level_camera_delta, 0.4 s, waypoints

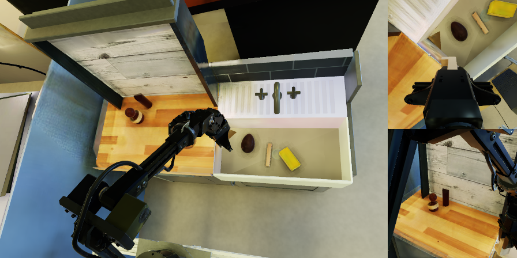R -126 628 182, 0 100 1, 62 0 -78, 15. Camera 792, -29 91 31, 95 30 0

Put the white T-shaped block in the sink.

R502557496499521501485
